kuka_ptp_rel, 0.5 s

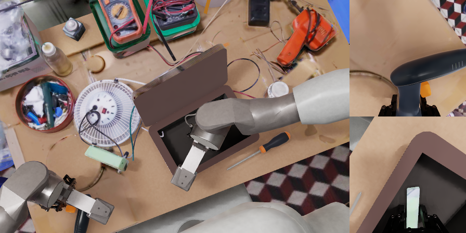R joints 46 42 -97 -106 -27 35 63, 243 -125 21, 0 0 -100, 82 58 0, 28. L joints -53 57 99 -104 29 8 -64, 263 258 19, -8 9 -99, -65 75 12, 39. Camera 139 5 1097, 18 -8 -98, -41 -91 0

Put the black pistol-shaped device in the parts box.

R: PTP_REL {A1 9.30, A2 3.80, A3 -1.45, A4 -10.09, A5 4.25, A6 3.89, A7 5.60}
L: PTP_REL {A1 -11.48, A2 8.37, A3 -2.94, A4 -15.32, A5 -7.32, A6 1.18, A7 -12.21}
L: GRIP(23.6)
